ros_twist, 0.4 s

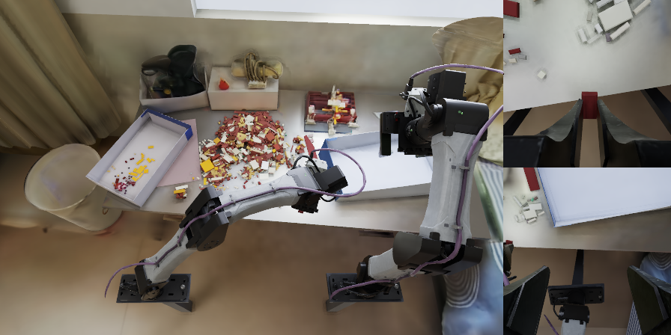R 274 -361 311, 47 -3 -88, -4 -100 1, 87. L 233 -141 76, 43 -11 -89, -30 -95 -2, 15. Camera -152 -1 960, 51 2 -86, 0 -100 -2

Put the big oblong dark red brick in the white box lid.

right_twist: {linear: {x: 0.000, y: 0.000, z: 0.000}, angular: {x: 0.00, y: 0.00, z: 0.00}}
right_gripper: {position: 0.087}
left_twist: {linear: {x: 0.045, y: 0.102, z: 0.053}, angular: {x: 0.02, y: 0.01, z: 0.05}}
left_gripper: {position: 0.000}
